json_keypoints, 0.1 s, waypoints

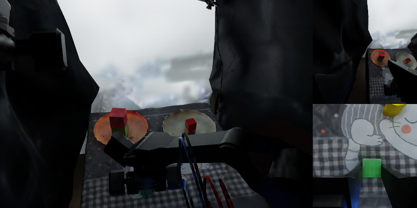R 326 45 23, 35 0 -94, -2 -100 -1, 27. L 347 255 425, 81 0 -59, 0 -100 0, 72. Camera -69 73 624, 78 -12 -61, -15 -99 0
{"right": {"points": [283.9, 44.7, 135.1, 326.3, 68.4, 22.9, 325.2, 21.6, 22.4]}, "left": {"points": [250.0, 255.0, 495.7, 346.9, 209.1, 424.9, 347.1, 300.6, 425.1]}}

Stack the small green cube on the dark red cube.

{"right": {"points": [284.0, 42.2, 164.2, 326.4, 62.6, 51.9, 325.5, 22.2, 51.5]}, "left": {"points": [249.6, 255.0, 496.0, 346.7, 209.3, 425.5, 346.7, 301.1, 425.6]}}
